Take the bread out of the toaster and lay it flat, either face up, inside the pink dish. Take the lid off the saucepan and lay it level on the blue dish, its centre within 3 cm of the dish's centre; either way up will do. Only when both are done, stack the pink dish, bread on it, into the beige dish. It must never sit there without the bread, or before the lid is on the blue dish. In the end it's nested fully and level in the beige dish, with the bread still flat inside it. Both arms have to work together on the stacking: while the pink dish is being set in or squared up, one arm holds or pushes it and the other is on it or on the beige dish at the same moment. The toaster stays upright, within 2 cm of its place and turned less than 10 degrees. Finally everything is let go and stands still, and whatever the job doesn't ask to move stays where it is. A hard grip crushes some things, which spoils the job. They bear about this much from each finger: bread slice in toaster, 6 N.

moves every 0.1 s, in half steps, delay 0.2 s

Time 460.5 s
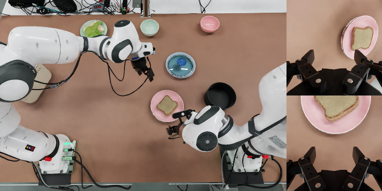C569 R537733290490594533596500528076e634601300 L497724356529592475569462438087e394609306

R523472471490500497511 L484480474496506496500
R523476471490500497500 L485480472496506496500
R524480469488500496500 L485480472496506496500
R524486469488500496500e534524544 L485482477496504498500
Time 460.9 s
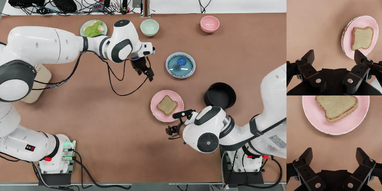C569 R537731290490593534596500529087e636601301 L497724356529592475569461438087e394608305

R524488469489500495500 L486488484
R524490469489500495500 L491494491
R522490469490500497500 L497498496
R518490469490500497500
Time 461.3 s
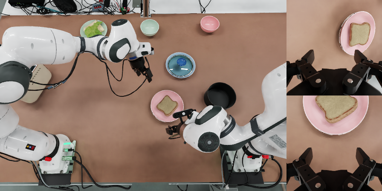C569 R537730290490594534596500529087e637602302 L495721353530592473567460438087e392607304

R512492472491498500500 L504504502
R504492482493500501500 L505504503
R500496491 L505504503
R499498497 L505502503
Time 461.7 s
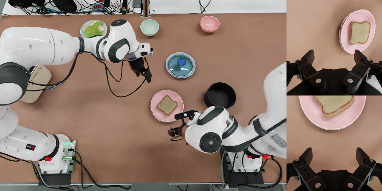C569 R540730287492595531596499529087e640603305 L494721352529592473567460437087e392606303

L505502503
R498502504 L505502503
R498502504 L505502503
R498502504 L505502503
